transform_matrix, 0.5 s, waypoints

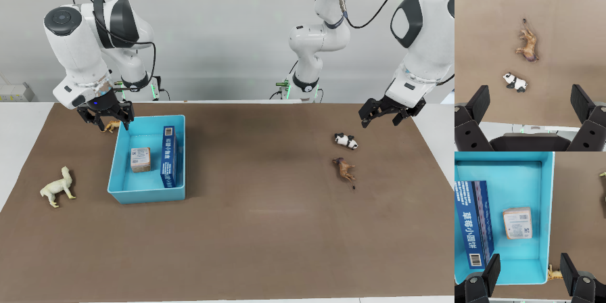R 499 -332 250, -5 -2 -100, 6 -100 2, 69. L 541 439 302, -9 5 -99, 3 -100 -5, 88. Camera 1044 -27 873, -59 4 -81, 3 100 3
right matrix: 0.997 0.056 -0.051 0.499 0.054 -0.998 -0.025 -0.332 -0.053 0.022 -0.998 0.250; gripper: 0.069
left matrix: 0.995 0.028 -0.092 0.541 0.032 -0.998 0.047 0.439 -0.091 -0.050 -0.995 0.302; gripper: 0.088

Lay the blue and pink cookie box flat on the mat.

right matrix: 0.999 0.047 0.000 0.469 0.047 -0.999 -0.002 -0.200 -0.001 0.002 -1.000 0.125; gripper: 0.068
